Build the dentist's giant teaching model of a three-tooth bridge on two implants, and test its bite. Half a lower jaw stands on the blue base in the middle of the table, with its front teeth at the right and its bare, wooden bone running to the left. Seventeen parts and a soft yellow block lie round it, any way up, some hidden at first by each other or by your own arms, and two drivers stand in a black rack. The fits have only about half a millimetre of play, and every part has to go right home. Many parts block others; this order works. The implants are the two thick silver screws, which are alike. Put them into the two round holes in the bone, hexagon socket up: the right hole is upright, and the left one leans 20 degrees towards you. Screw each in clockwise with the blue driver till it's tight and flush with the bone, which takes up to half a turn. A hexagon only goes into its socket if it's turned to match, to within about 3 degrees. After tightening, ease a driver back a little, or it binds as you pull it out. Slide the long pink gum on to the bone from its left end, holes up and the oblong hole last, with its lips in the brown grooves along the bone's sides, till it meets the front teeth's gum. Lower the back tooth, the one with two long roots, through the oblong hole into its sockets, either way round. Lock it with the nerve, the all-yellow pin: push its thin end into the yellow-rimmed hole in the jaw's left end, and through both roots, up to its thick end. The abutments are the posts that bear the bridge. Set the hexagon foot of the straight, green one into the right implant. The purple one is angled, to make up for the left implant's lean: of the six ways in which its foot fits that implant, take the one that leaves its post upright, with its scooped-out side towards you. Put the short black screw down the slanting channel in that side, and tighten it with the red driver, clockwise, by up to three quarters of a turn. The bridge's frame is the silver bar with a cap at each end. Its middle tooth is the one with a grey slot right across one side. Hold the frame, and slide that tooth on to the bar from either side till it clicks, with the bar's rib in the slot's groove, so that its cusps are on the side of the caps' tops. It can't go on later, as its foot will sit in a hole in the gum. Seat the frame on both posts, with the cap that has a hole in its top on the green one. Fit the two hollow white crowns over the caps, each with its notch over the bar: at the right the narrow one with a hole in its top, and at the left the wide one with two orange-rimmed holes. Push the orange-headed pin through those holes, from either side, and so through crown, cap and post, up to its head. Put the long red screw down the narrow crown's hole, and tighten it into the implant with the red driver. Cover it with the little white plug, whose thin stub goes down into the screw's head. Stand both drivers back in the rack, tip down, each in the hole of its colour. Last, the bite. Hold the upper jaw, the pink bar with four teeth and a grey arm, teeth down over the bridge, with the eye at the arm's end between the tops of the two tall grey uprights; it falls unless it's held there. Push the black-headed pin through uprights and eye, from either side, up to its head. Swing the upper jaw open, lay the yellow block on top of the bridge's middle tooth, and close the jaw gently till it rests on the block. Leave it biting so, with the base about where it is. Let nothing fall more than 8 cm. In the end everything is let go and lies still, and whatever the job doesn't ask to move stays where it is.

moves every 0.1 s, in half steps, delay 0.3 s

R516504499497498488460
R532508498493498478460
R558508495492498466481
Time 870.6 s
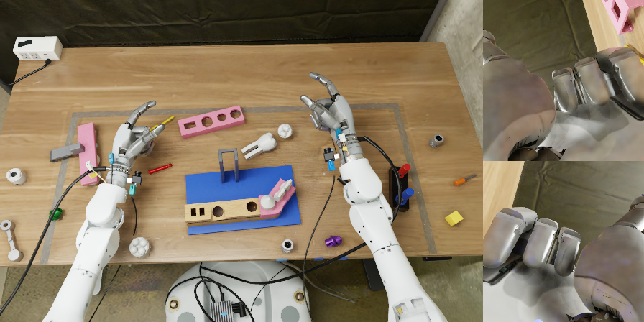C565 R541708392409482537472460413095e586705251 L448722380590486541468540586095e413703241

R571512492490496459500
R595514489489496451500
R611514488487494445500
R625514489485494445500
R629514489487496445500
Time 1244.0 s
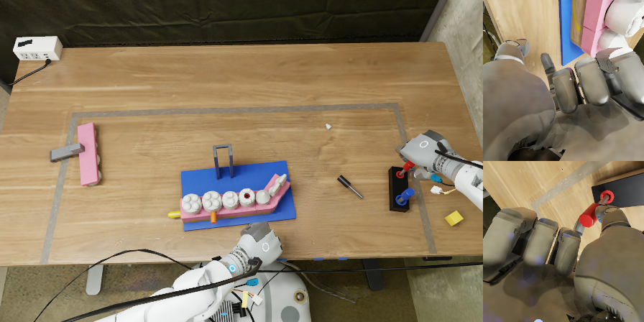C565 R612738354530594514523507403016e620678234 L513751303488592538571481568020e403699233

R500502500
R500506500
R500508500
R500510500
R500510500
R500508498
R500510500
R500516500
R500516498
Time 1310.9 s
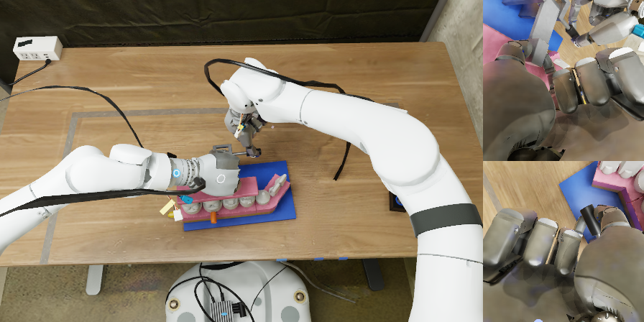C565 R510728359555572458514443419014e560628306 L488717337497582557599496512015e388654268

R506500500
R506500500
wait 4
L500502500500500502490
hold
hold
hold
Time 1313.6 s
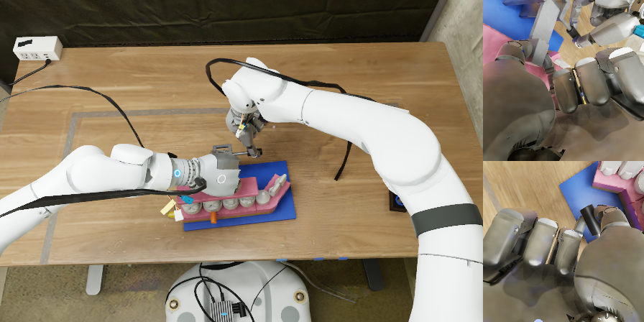C565 R511728359555572458514443419014e560628306 L488717337496582557599497512015e388654268

hold
R498500500
R496500500
R494500500
R492500500
R488500497
R484500497
R500500500
R500500500500500500490
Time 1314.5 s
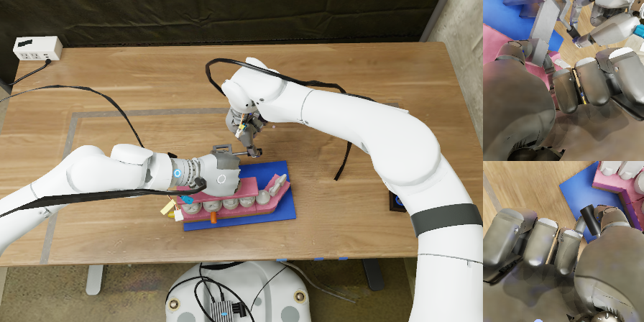C565 R511728359555572458514443419014e560628306 L488717337496582557599497512015e388654268

hold
hold
hold
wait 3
R502500500
R506500500
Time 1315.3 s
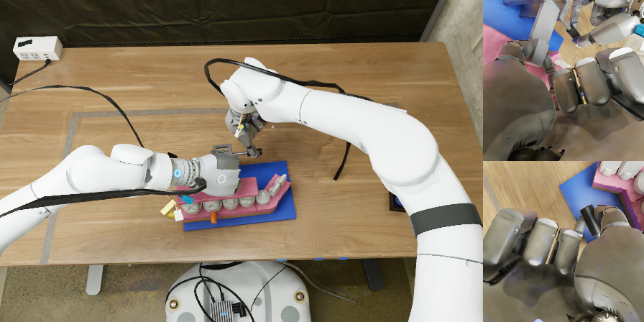C565 R510728359556572458513442419014e559628306 L488717337496582557599497512015e388654268

R506500500
R504500500
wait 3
R496500500
R492500500
R488500499
R486500497
R482500495500498502490
R478496491500494506490
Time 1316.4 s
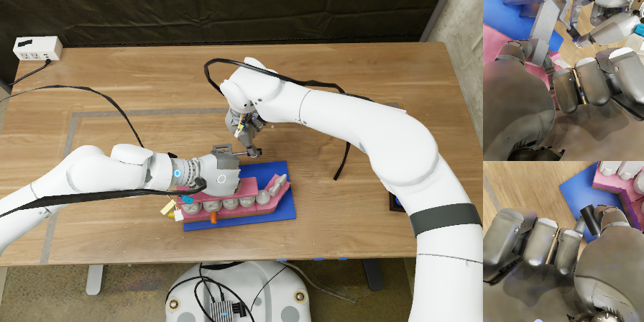C565 R510728359556571458513442419014e559628306 L488717337496582557599497512015e388654268

R473492487500494508490
R467490486500494508490
R470494490498500502490
R476500499498504498490e466498498
R472504501e468500498
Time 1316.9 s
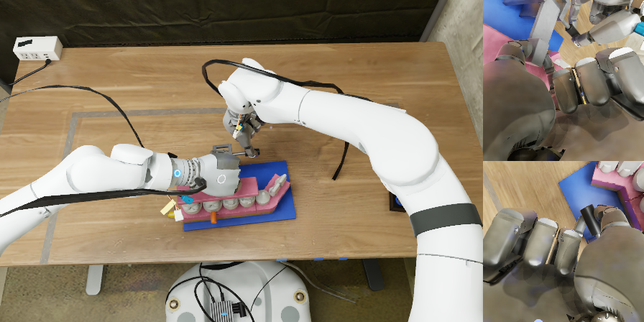C565 R509728358556572459514443419014e559628306 L488717337496582557599497512015e388654268

R470500498500496504490
R478496493500494508490
R482496491500496508490
R490502495
R490506501
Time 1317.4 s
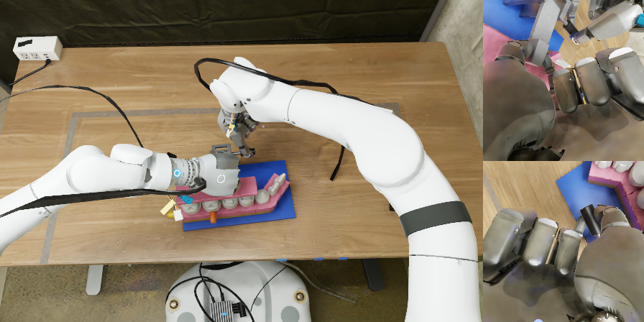C565 R505727358556572458514443419014e554628306 L488717337495582557599497512015e388654268

R488508503
R500500500
R500500500
hold
hold
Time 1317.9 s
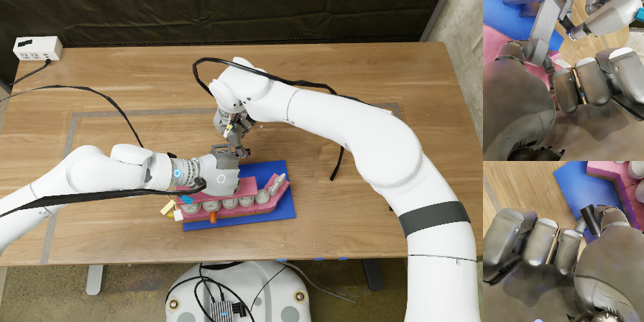C565 R503728358555573459516442420014e554628306 L488717337496582557599497512015e388654268

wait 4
L500502498504502500490
L500504498508502500490
L500500500500500500490
L500500500500500500490
hold
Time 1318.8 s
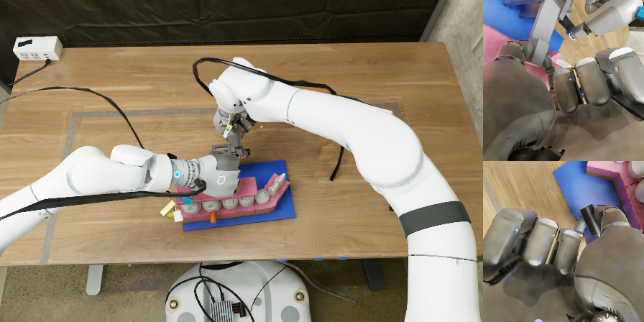C565 R503728358554573459516443420014e554628306 L488718337496581558599498511015e388654268

L498500498
hold
hold
hold
hold
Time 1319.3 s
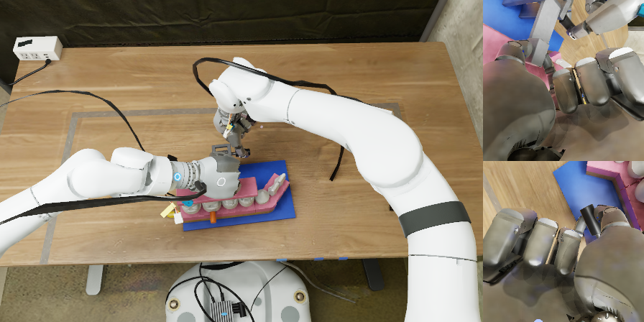C565 R503728358554573459516443420014e554628306 L488718337496581559599498511015e387654267

L498498500500500500515
L500498500500500500515
L500500500500500500511
hold
hold
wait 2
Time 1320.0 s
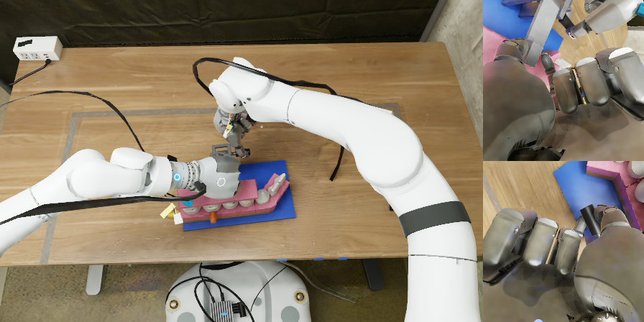C565 R503728358554573459516443420014e554628306 L488718337496581559599497511023e387654267

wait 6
R494500500
R488500499
R486500499
R500500500
R500500500
hold
hold
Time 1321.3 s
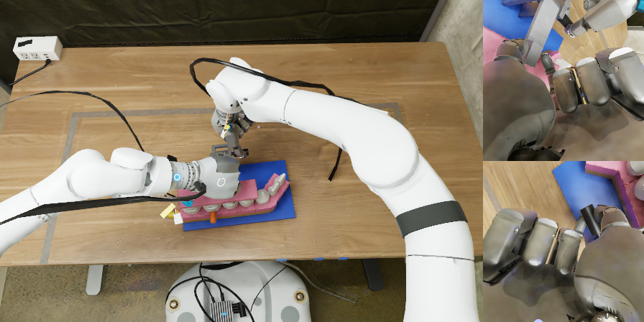C565 R502728358555573459516442420014e553629306 L488718337496581559599497511023e387654267

hold
R496500500
R492500500
R492500500
R500500500
R500500500
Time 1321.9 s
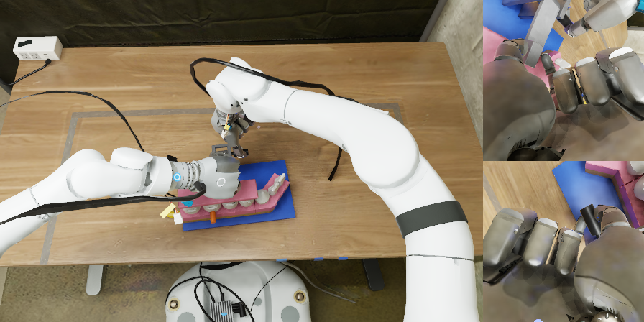C565 R501728358555573459516442420014e553629306 L488718337496581559599497511023e387654267

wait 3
R498500500
R496500500
R494500500
R492500500
R494500500
hold
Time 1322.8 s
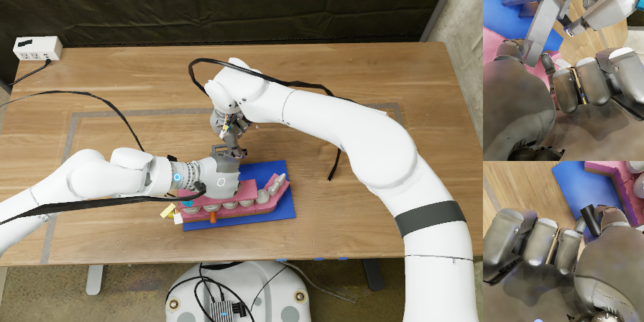C565 R501728358555573459516442420014e552629306 L488718337496581559599497511024e387654267

hold
hold
R498500500500500500516
R498500500500500500516
R498500500500500500511
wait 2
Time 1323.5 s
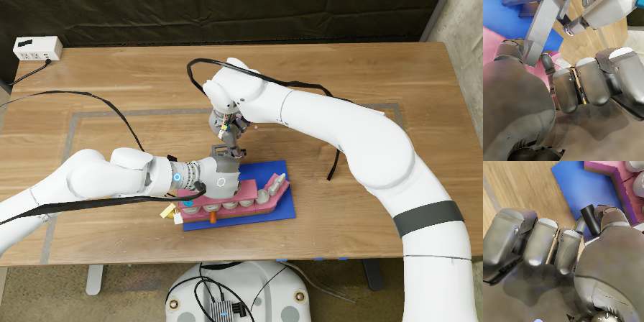C565 R500728358555573459516443420019e552629306 L488718337496581559599497511024e387654267

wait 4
R504500500 L500496498
R508500500 L500492496
R516500501 L500484492
R522500503 L502478492
R518498505 L502482496
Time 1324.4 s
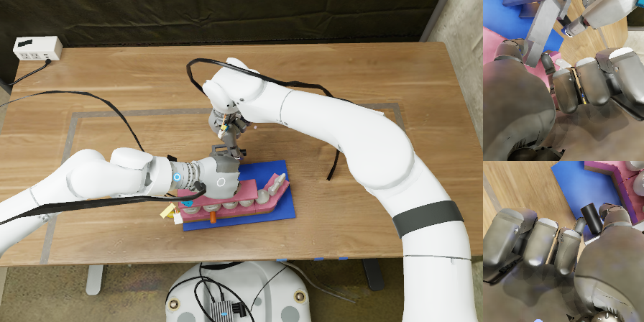C565 R500728358555573459516442420025e552629306 L488718336496581559599497511024e387654267

R516498505 L502484496
R516498505 L500484494
R520500505 L500482494
R520500505 L500482494
R518500503 L502482494
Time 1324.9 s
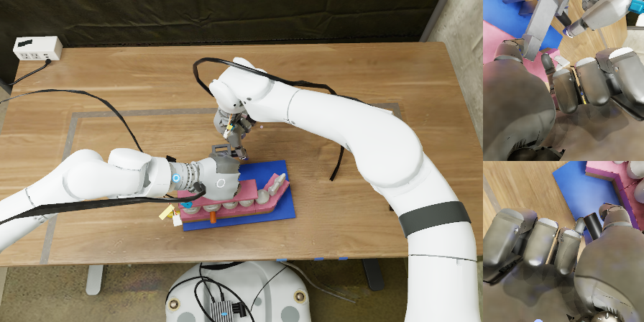C565 R503728358554573458516442420025e555628306 L488715335496581559599497511024e386653266

R514498505 L502484496
R508498504 L502490500
R504498502 L500494500
R504500502 L500496500
R504500502 L502496500
